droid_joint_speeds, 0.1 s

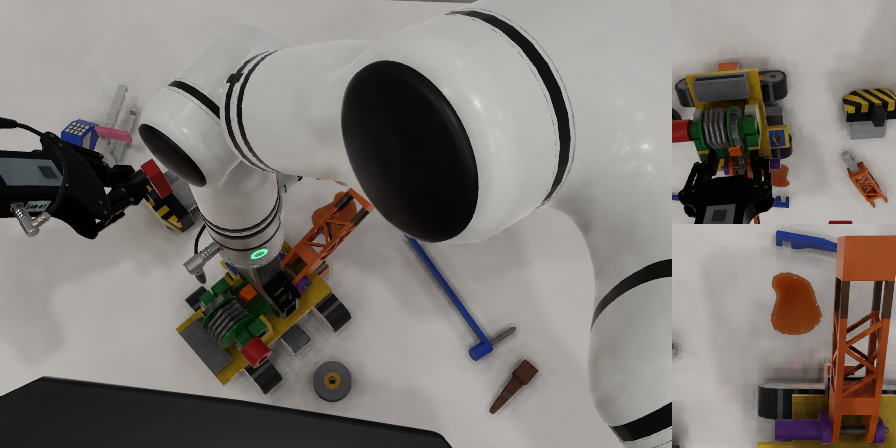R joints 116 111 -23 50 -23 45 100, 306 27 81, 0 0 -100, -76 -65 0, 41. L joints -65 -43 -6 -114 94 -8 170, 355 127 225, 34 -50 -80, 82 57 0, 13. Camera 97 -34 756, 38 -2 -93, -4 -100 0

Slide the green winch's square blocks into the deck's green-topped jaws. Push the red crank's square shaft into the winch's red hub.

[-0.06, -0.01, -0.01, -0.03, -0.01, 0.00, -0.05, 0.53, 0.00, 0.00, 0.00, 0.00, 0.00, 0.00, 0.00, 1.00]
